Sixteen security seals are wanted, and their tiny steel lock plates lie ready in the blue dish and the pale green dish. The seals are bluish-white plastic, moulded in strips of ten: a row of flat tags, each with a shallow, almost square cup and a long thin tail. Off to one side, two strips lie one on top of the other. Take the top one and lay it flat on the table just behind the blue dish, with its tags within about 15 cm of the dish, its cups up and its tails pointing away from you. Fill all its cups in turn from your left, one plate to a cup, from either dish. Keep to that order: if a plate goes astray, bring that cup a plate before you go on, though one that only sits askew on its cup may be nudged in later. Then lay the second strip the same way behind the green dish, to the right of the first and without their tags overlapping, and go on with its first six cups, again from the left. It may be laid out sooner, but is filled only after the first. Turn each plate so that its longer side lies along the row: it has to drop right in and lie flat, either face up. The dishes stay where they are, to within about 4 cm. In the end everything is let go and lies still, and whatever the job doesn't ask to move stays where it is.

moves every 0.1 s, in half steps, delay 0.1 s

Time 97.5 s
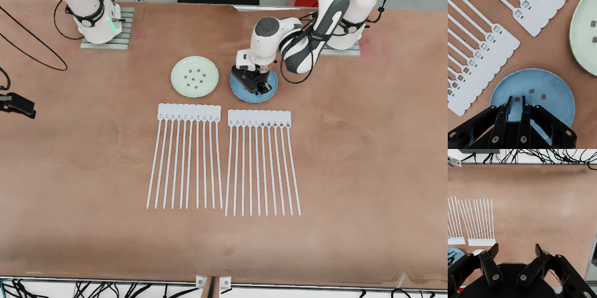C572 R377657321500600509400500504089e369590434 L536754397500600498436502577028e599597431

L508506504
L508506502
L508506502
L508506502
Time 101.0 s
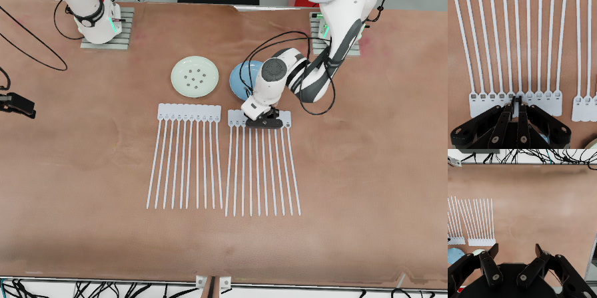C572 R377657321500600509400500504089e369590434 L538753362501600499400501504012e599604419

L488498492
L488492492
L488490492
L488490492
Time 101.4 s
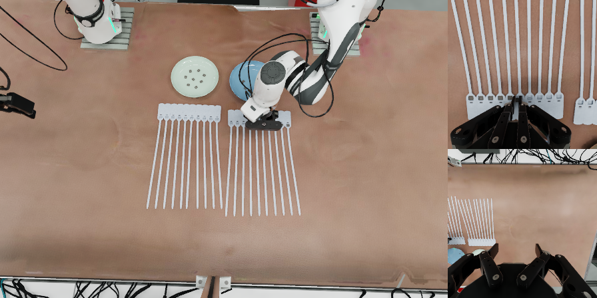C572 R377657321500600509400500504089e369590434 L538754362501600499400501503012e598606418

L488490494
L488490494
L490492496
L494494498
L496498502
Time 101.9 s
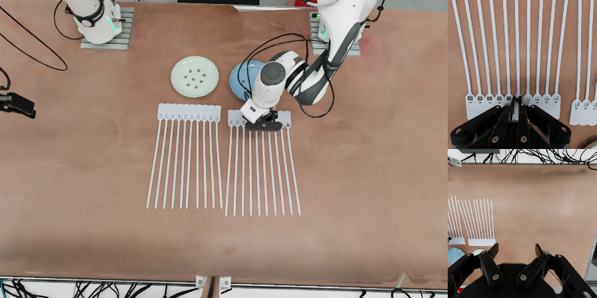C572 R377657321500600509400500504089e369590434 L537753360500600500400500501012e598606418

hold
hold
hold
hold
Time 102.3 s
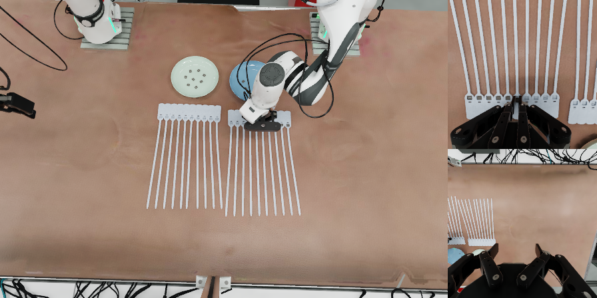C572 R377657321500600509400500504089e369590434 L536753361500600501400500502012e598606418

hold
hold
hold
hold
